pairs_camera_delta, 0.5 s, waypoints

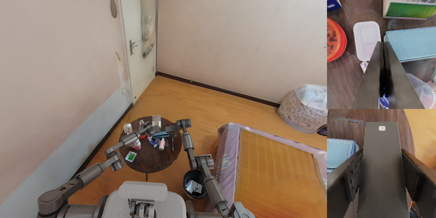R 94 203 1486, -5 29 96, 97 -21 12, 37. L -112 228 1460, 5 36 93, 100 -9 -2, 0. Camera 1858, 3 -69 -72

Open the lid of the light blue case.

R: position x=+3 y=+2 z=+1 rotation rx=+0.0 ry=+0.2 rz=+0.0 grip=-11 | L: position x=-3 y=+1 z=+1 rotation rx=+0.0 ry=-0.7 rz=+0.0
